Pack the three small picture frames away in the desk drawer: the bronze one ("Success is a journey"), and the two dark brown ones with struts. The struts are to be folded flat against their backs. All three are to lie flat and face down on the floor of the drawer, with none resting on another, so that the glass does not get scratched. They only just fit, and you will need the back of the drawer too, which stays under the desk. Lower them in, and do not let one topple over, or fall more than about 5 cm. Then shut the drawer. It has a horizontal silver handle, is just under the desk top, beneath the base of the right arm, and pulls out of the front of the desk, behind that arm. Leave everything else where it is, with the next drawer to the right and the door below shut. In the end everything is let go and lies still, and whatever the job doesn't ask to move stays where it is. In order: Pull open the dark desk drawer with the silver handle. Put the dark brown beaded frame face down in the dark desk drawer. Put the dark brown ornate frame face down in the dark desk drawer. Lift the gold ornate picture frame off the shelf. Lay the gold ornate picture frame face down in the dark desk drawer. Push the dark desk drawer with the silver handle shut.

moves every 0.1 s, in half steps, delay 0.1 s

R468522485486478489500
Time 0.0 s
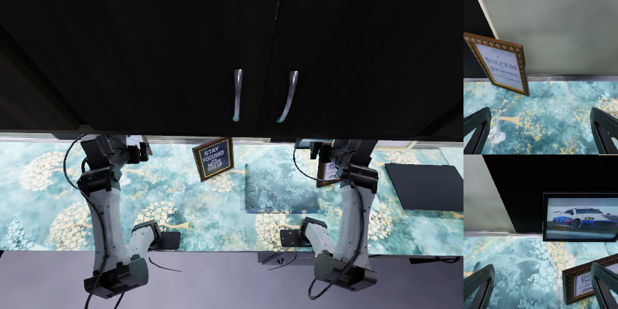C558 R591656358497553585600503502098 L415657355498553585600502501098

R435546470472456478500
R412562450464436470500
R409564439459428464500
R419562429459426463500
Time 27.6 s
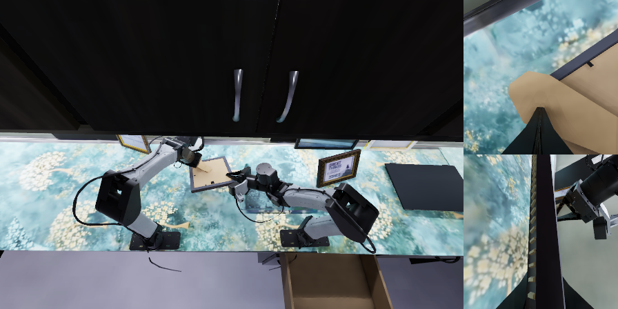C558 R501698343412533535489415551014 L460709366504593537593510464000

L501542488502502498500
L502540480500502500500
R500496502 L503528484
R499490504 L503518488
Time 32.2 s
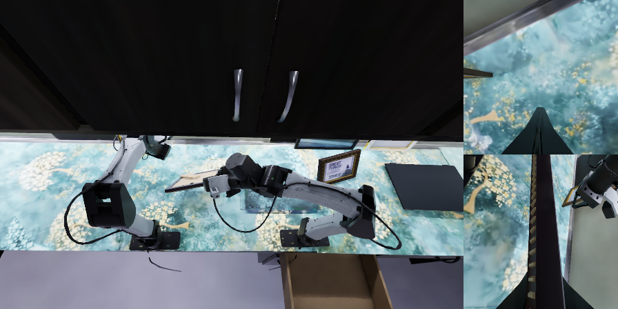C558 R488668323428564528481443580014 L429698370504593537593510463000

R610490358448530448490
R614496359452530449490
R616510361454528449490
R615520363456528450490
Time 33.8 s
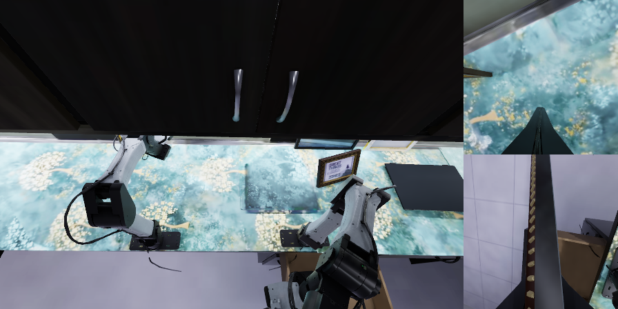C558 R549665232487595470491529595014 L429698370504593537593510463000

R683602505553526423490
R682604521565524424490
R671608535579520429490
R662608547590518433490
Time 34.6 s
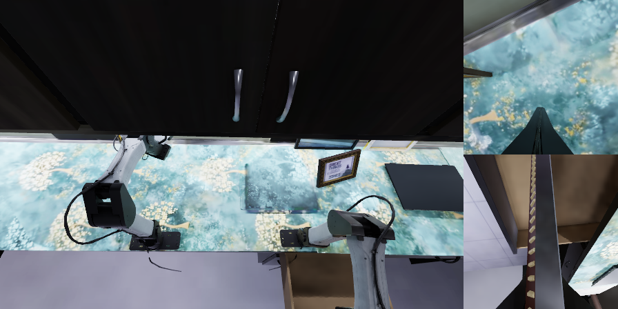C558 R594696221540591511505486599014 L429698370504593537593510463000

R585628588612514453490
R573626606618516458490
R555570606597514468490
R541510595576512478490
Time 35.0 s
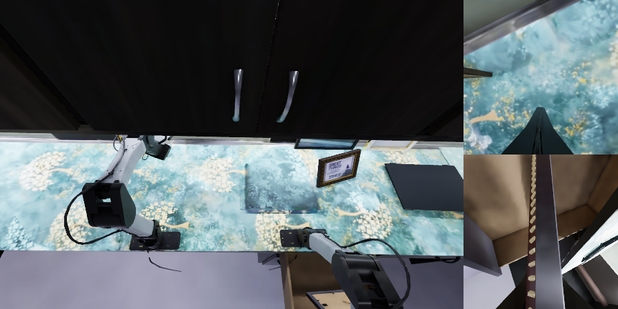C558 R603724223554574539501452588014 L429698370504593537593510463000

R532458580557510482490
R530440580555510483490
R527440584557510484490
R525440585558508486490
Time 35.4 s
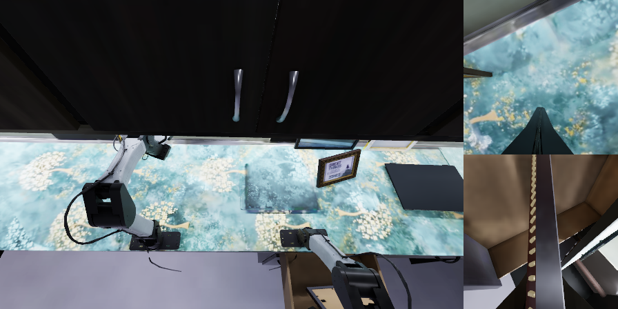C558 R604729223557571542501449586014 L429698370504593537593510463000

R523442585558508488490
R517444581555506489490
R513446574551504492490
R507450565546502496490
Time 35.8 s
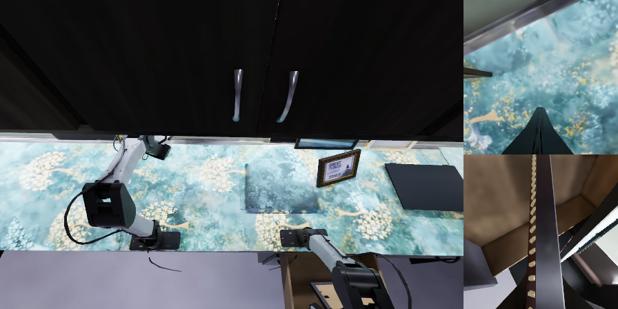C558 R607728226561566544500444583014 L429698370504593537593510463000

R502456556541500499490
R501462551537500500490
R501466545533498501490
R500470539529498500490
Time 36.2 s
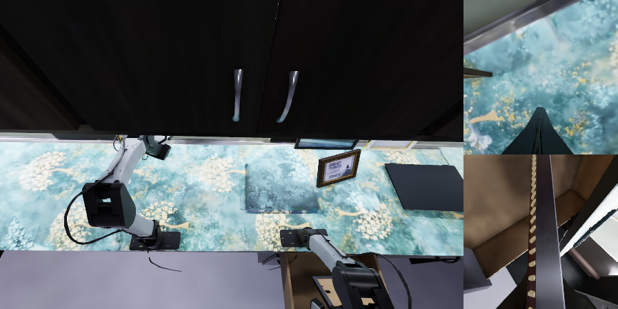C558 R608725229563561548500438579014 L429698370504593537593510463000

R499474535525498499490
R498478526520500500490
R498482520514500501490
R497486514510500500490
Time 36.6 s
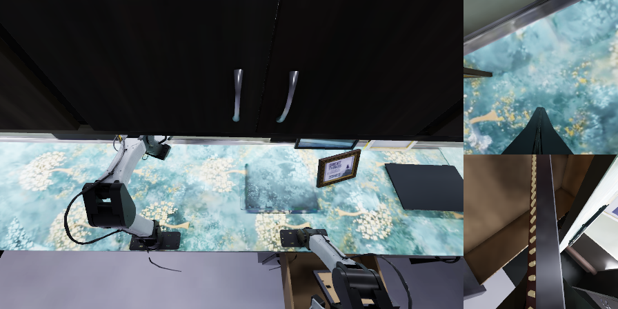C558 R608723232563557553500432573014 L429698370504593537593510463000

R498492510506500501490
R497496505
hold
hold
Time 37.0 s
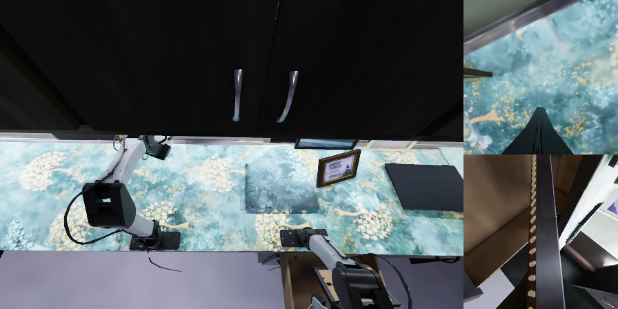C558 R608722234563555555500429571014 L429698370504593537593510463000

hold
R482518519498496508490
R467536538497494514490
R466538536495492515490
R472550533492492517490
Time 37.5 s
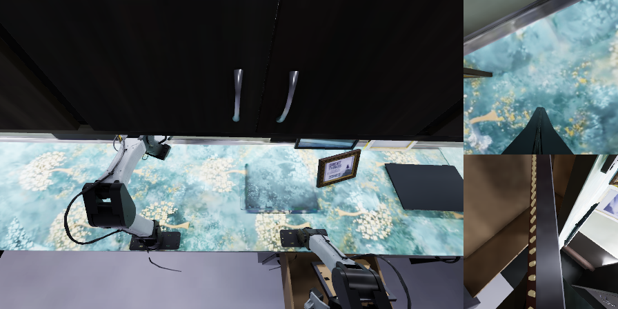C558 R607723237562553557500427568014 L429698370504593537593510463000

R485560530491492514490
R491552523491494512490
R500558527498494510490
R510566531503496507490
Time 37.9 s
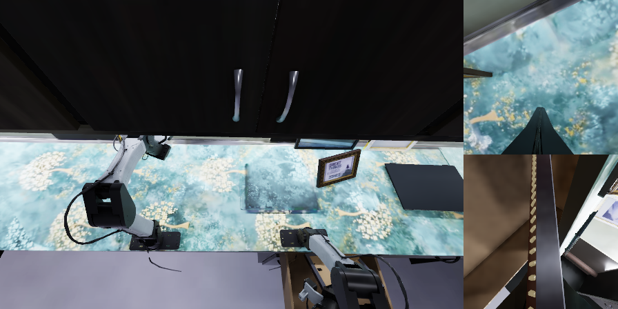C558 R605730246559554560502424566014 L429698370504593537593510463000

R514570538509496504490
R515576546516500501490
R515576546519504498490
R513562534513504499490
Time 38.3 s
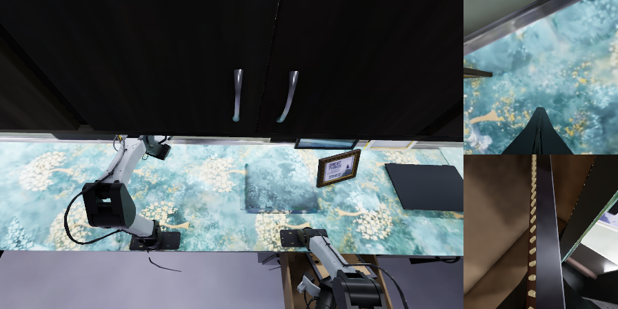C558 R607739254557549566501419559014 L429698370504593537593510463000

R512558537515506497490
R514556542517506497490
R509544533513506497490
R508542537515506497490
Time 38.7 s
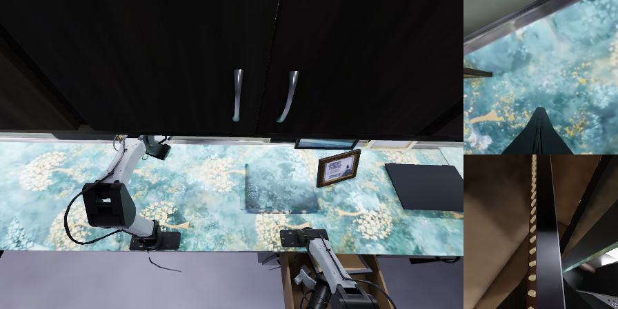C558 R608747260559541569501413550014 L429698370504593537593510463000

R505536536513504499490
R504530529511504498490
R502528531508504500490
R500522531504504499490
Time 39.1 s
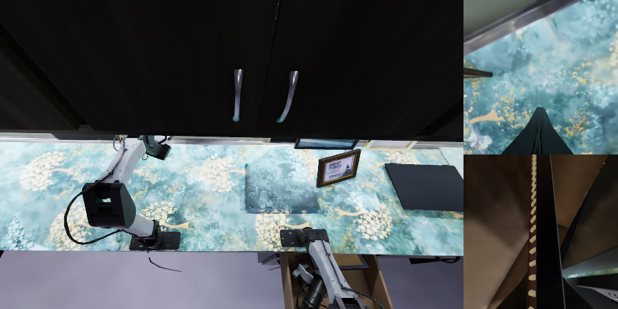C558 R609752264561536571501410544014 L429698370504593537593510463000

R499522533
R498516526
R499510524504500499490
R499506524
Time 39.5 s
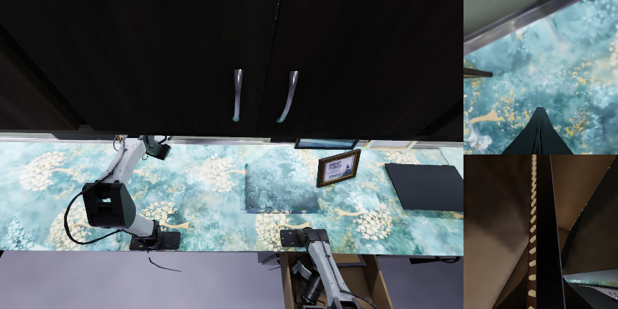C558 R609755267562534570501410543014 L429698370504593537593510463000

R500506529506500499490
R499506533506500501490
R499506535508500502490
R498504530506500501490
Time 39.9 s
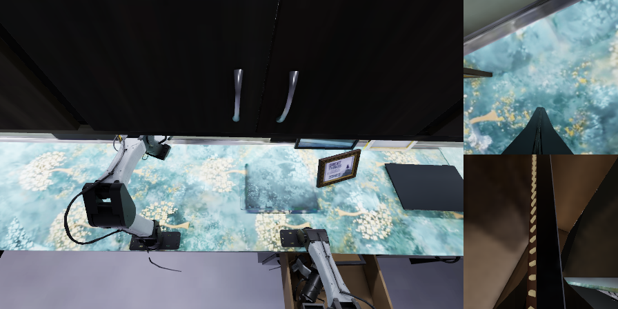C558 R609755269562533571500409542014 L429698370504593537593510463000

R497504524
R498502518
R499502516
R499502516
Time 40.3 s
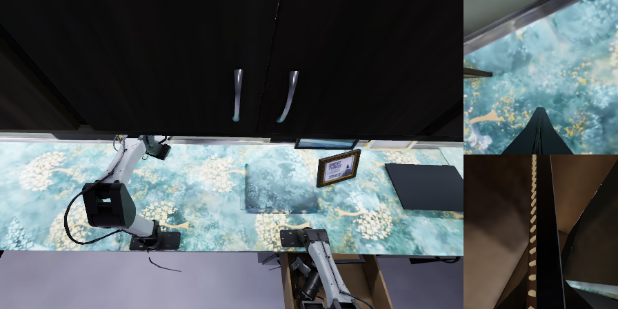C558 R609755271563533571501409542014 L429698370504593537593510463000

R499502516
R497502514
R498500510
R496500507
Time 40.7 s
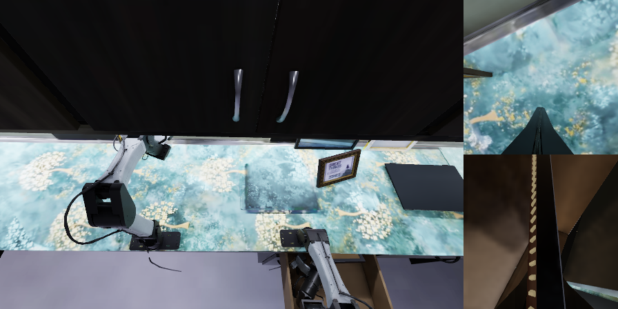C558 R610756272563532570501409541014 L429698370504593537593510463000

R496500507
R496500507
R497498505
R497498505
R497498505
R497498505
R497498503
R497498503
R497498503
hold
R496512499496500507514
R495526495491502512506
R494540490484502519525
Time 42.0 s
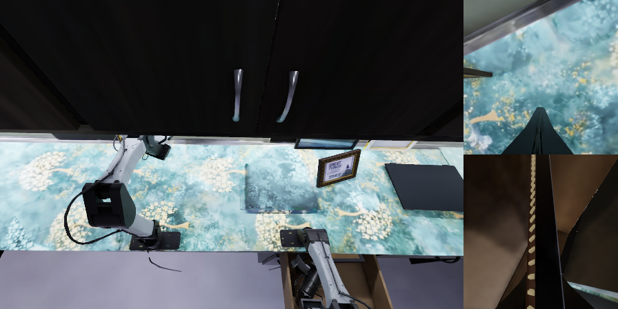C558 R609755273563532571502408539019 L429698370504593537593510463000

R494558472473504521517
R494566462466504523522
R492566459464504523512
R493558456467502521506
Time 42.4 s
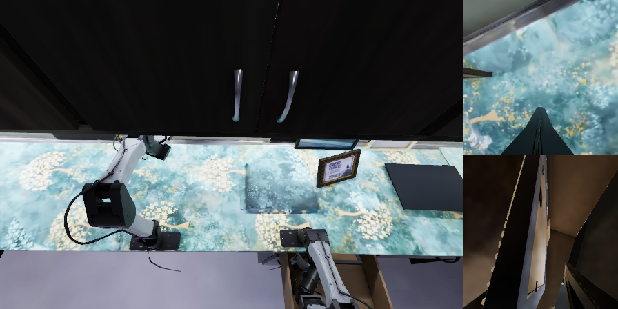C558 R609758274562538569511409540048 L429698370504593537593510463000

R494550450470502518500
R497540438475502513500
R499532426476504509500
R505518411476508507500
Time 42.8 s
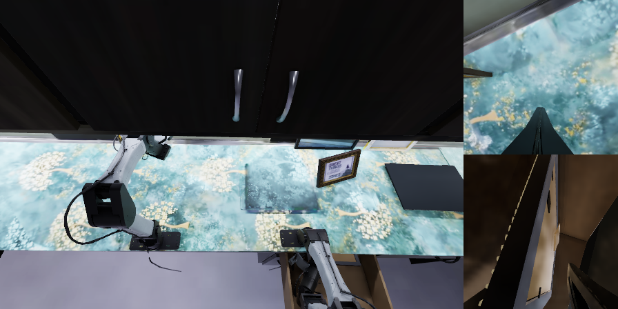C558 R608762274558544568519411542051 L429698370504593537593510463000

R511502402478512506500
R513464403484516509500
R516434405490522510500
R502400413493526515500
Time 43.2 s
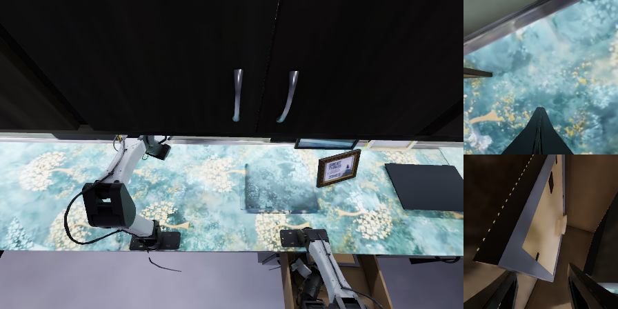C558 R608759266558549565525413543052 L429698370504593537593510463000

R489380418496530518500
R456378429493534521500
R423382438495536525500
R386402457494538527500
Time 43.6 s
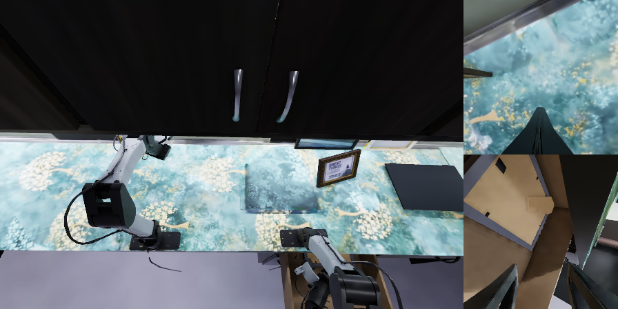C558 R604739258562553558539415536052 L429698370504593537593510463000

R362416466491538531500
R346434483489538532500
R336444500487536534500
R336452528486534536500
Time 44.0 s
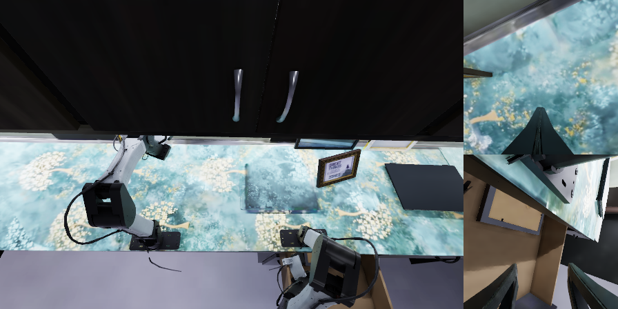C558 R588725256569557545554418520052 L429698370504593537593510463000

R336458549488532538500
R348462578489530541506
R358464598493528543506
R383464624497526542505
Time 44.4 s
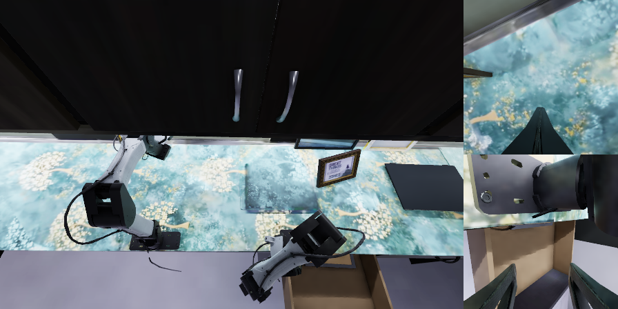C558 R566717265573564525566425501054 L429698370504593537593510463000

R406458643502524539500
R443454660507524534500
R468448669512522531500
R502442670515522526500
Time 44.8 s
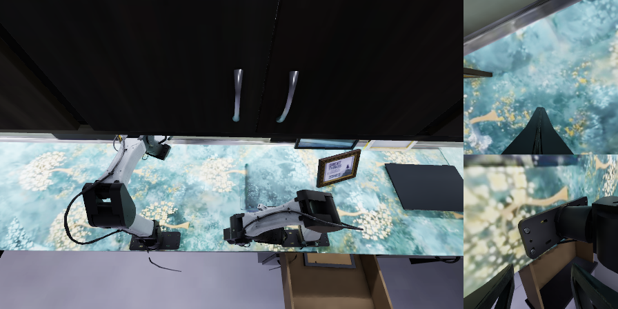C558 R552712290565576507575438478059 L429698370504593537593510463000

R525438669517522524500
R551434662518522520506
R567430656521522519506
R581424646521522519500
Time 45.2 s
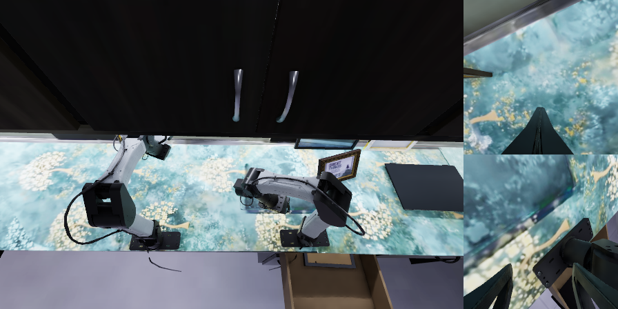C558 R559707315557582497572448455063 L429698370504593537593510463000

R588422642523524517500
R598418636525524518500
R603416631527524516500
R612416628530522515500
